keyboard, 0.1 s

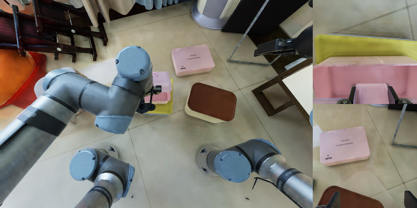R 374 332 289, 1 87 49, 100 -1 -1, 88. L -50 522 222, -1 98 18, -100 0 -2, 48. Camera 766, 0 95 31, 100 0 0

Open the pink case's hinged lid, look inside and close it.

L> r3 w2 k1 x41
